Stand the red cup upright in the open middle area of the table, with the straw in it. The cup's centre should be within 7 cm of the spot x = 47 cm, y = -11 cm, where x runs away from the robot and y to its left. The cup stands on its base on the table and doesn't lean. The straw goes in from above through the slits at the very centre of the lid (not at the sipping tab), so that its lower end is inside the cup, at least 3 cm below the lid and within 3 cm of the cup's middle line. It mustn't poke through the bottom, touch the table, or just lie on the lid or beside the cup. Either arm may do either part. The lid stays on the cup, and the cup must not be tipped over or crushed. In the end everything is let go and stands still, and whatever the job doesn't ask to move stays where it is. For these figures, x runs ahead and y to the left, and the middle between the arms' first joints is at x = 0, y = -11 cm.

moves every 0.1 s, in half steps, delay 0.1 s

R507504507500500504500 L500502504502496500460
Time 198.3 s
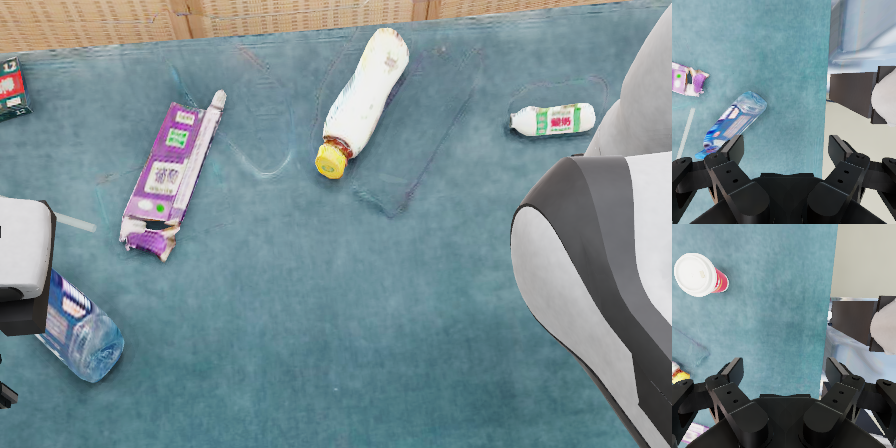C562 R552650317501600501514500401085e567566198 L429652301500600498508498400085e443565185

R513510515499500506500 L499504508502492500460
R531522535499500514500 L498508516506484499460
R545534553496500522500 L497512526510474499468
R541536550496500522500 L497514526510476499477
R545540559494500524500 L497520528512472497486
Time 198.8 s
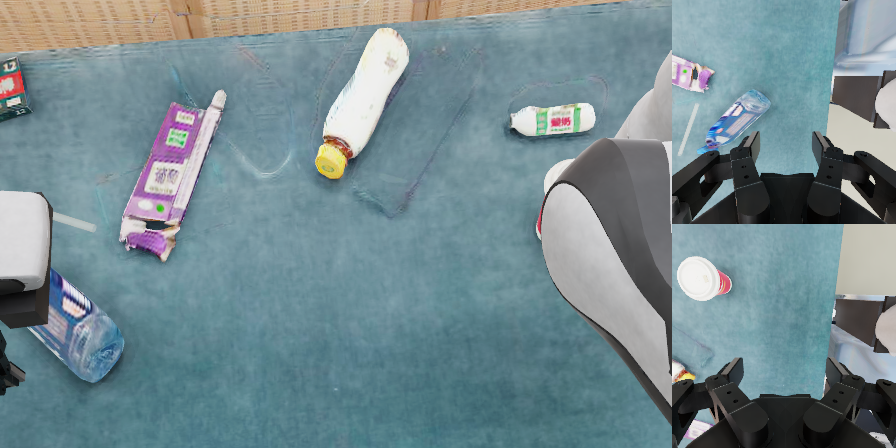C562 R557652320495600501513502401085e568565201 L429652303500600501514501401049e443565185

R544542567494498525500 L499526528512470497500
R547544573493498527500 L499528530514466497500
R538536562496498522500 L500524522510474499500
R540538564496498524500 L500524522510472499500
R542540568496498524500 L499524526512470499500
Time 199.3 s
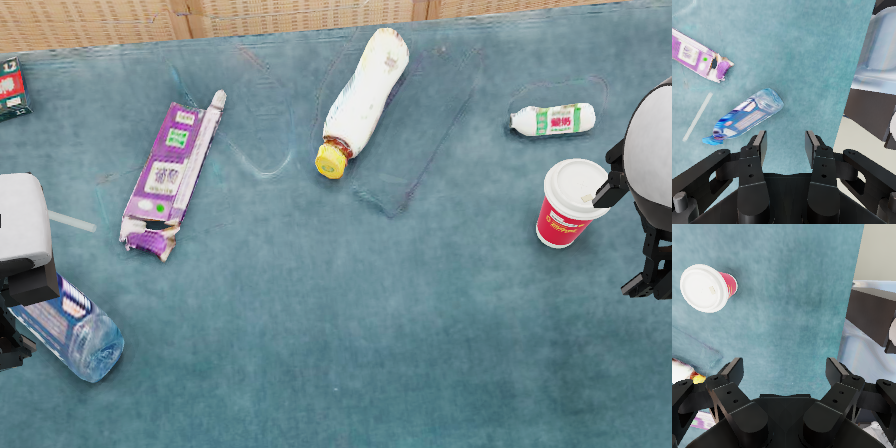C562 R566658329481598498513501401085e570560215 L428654308500600508529508405040e444564187

R547542575495498528500 L497526530514466497500
R538536562496498522500 L498524522510472497500
R540540566496498522500 L498524522510472497500
R540542568494498524500 L497524526512470497500
R545544575494496525500 L497524530514466499500
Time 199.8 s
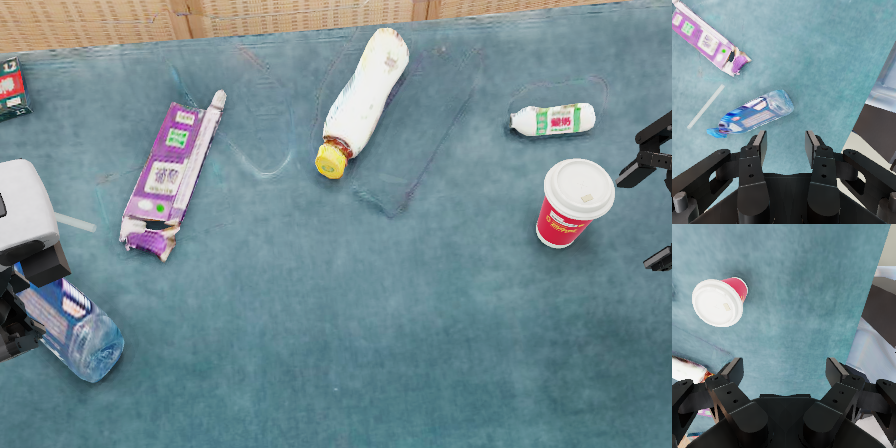C562 R574664339467594498511501401085e571558231 L428656312499599515544514411040e445564189

R536536560494496520500 L498522522510472499500
R540538562494496522500 L498524522510472499500
R540540564494496524500 L497524526512470497500
R547542571493496529500 L497526530514466497500
R541536558494496522500 L498524522510474497500
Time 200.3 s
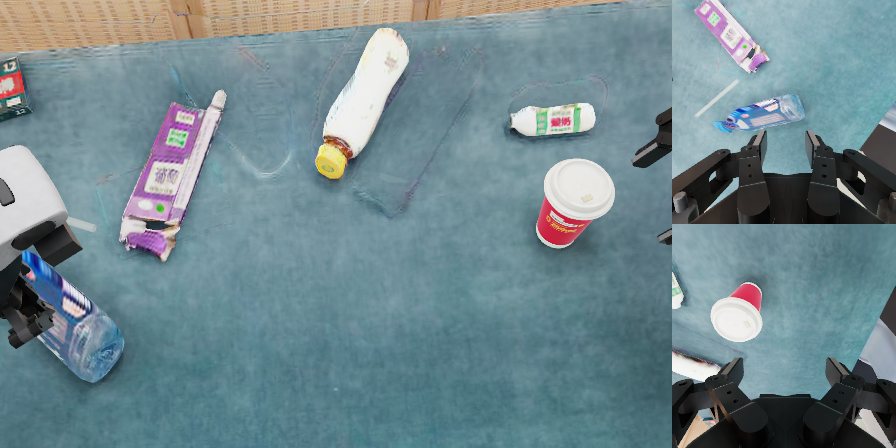C562 R581670349454589497511502401085e571560250 L427658317496598521558519421040e447563192

R548540561494496522500 L496524522510472497500
R548542565494496524500 L495524526510470497500
R553544571493496529500 L495524530514466497500
R545538559494496524500 L498524522510474499500
R544550561494496525500 L498526524510472499500
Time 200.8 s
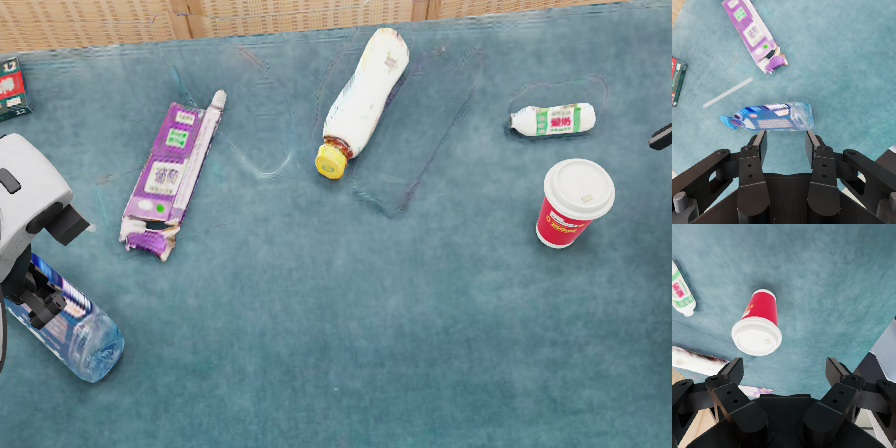C562 R590675358442581495510501401085e572567270 L426660322493596527570524432040e449562195

R538558564493496529500 L495526526512468497500
R534562568495496534500 L493526527514466497500
R513578555495496536500 L493532533516460498500
R490590539494496538500 L492536537518454498500
R482572524495494528500 L495532530514464497500
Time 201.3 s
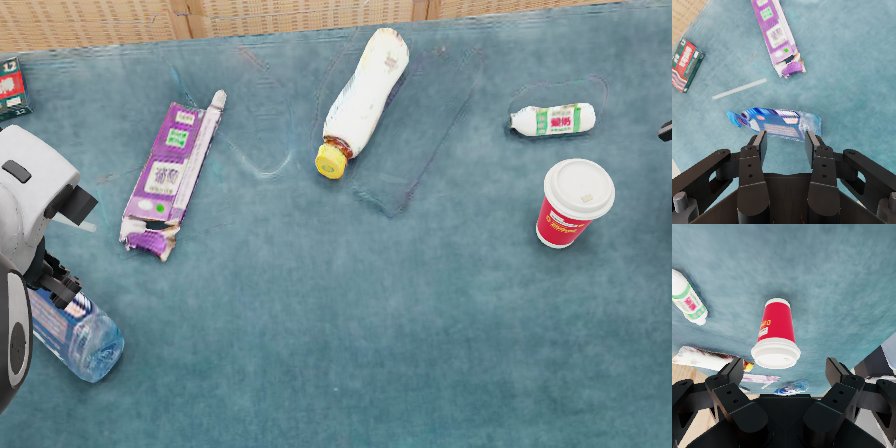C562 R595685367429570493509499400085e578579287 L426663328488594533581528449040e451561201

R476554516498494522500 L493534531514462497500
R477534512500496516500 L491534533516458498500
R483512510501498512500 L488538539520452498500
R489502507501498510500 L490542543522450500500
R495498506501498508500 L490546543522448498500
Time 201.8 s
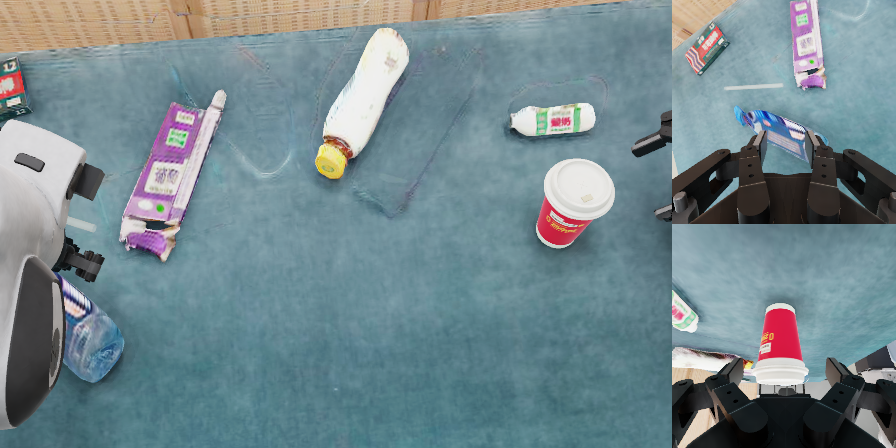C562 R592694369423563490511498401085e582588295 L425667334480590539592531474040e456560210

R497498506501498506500 L492546543522448498500
R497500506501500506500 L492544545522448496500
R498502504501500506500 L491542549522450496500
R496502504501500506500 L493540550523450494500
R496504504501498506500 L491540549523450494500
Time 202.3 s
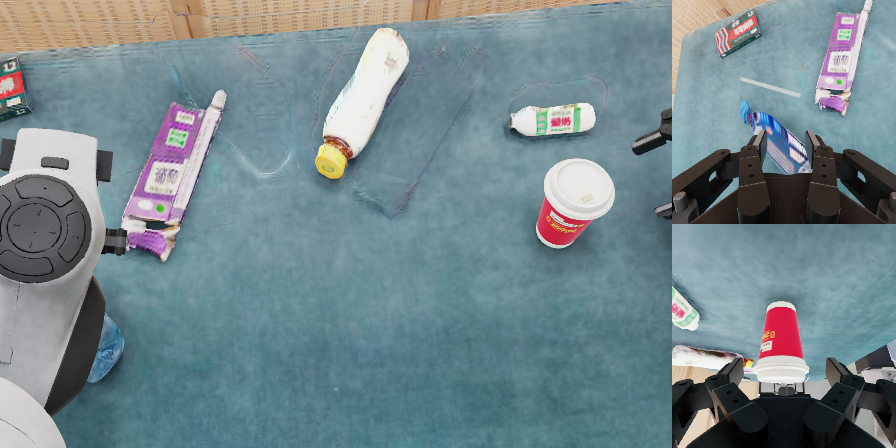C562 R592694369422562490511498401085e582588295 L424675341468585542594532508040e465562224

R496504504501498506500 L489538547524448496500
R496504502501498506500 L488534545524448500500
R496502502 L484534543524448502500
R498502502 L484534543524446504500
R498502502 L482534544524446506500
